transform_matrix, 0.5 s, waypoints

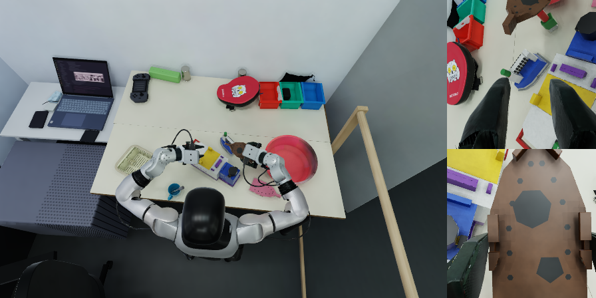R 344 -128 180, 52 62 -59, 85 -33 40, 69. L 300 54 246, 44 -75 -50, -79 -5 -62, 27. Camera -127 -45 1083, 47 1 -88, 6 -100 2
right matrix: -0.057 0.854 0.517 0.344 0.708 -0.330 0.624 -0.128 0.704 0.401 -0.586 0.180; gripper: 0.069
left matrix: -0.435 -0.787 0.438 0.300 -0.664 -0.049 -0.747 0.054 0.609 -0.615 -0.501 0.246; gripper: 0.027

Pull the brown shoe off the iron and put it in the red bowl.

right matrix: 0.660 0.490 0.569 0.349 0.439 -0.867 0.237 -0.251 0.609 0.094 -0.787 0.151; gripper: 0.055
left matrix: -0.435 -0.790 0.432 0.299 -0.662 -0.045 -0.748 0.054 0.611 -0.611 -0.503 0.247; gripper: 0.028
